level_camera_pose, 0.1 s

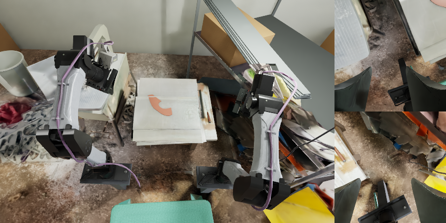R 367 654 380, 38 79 48, 87 -14 -47, 86. L -249 618 473, 21 88 42, 90 -1 -43, 57. Camera 879, 2 86 51, 100 -2 0
R592663345538579548587486453086 L438654368521588542590499457057

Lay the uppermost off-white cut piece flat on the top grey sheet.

R599656340548577542579482442087 L443656368530587540582498442056
